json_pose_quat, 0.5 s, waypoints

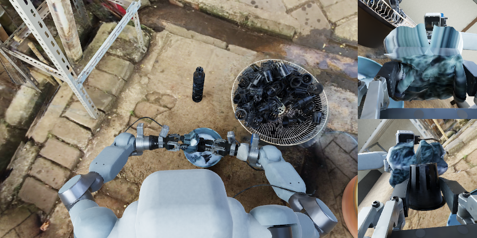R 384 -92 236, 25 96 -8, 73 -24 -64, 40. L 394 -52 244, -3 -100 1, -71 2 70, 64. Camera -4 2 1545, 36 0 -93, -4 -100 -2
{"right": {"position": [0.384, -0.092, 0.236], "rotation": [0.572, -0.699, -0.226, -0.365], "gripper": 0.040}, "left": {"position": [0.394, -0.052, 0.244], "rotation": [0.657, 0.647, -0.282, 0.266], "gripper": 0.064}}

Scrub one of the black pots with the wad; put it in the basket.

{"right": {"position": [0.384, -0.089, 0.235], "rotation": [0.573, -0.691, -0.226, -0.377], "gripper": 0.000}, "left": {"position": [0.402, -0.051, 0.254], "rotation": [0.654, 0.654, -0.284, 0.253], "gripper": 0.024}}
